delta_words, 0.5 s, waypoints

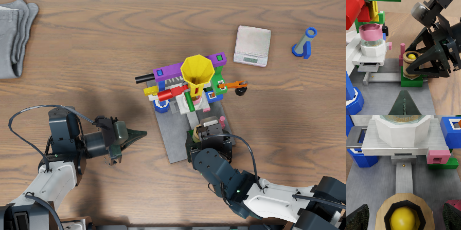R 74 850 246, -25 49 83, 96 0 28, 67. L -75 783 221, 94 20 28, 29 -1 -96, 0. Camera 925, 0 95 33, 100 0 0

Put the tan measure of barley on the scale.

R left 1 down 2 tipaway 0 open 1 L right 0
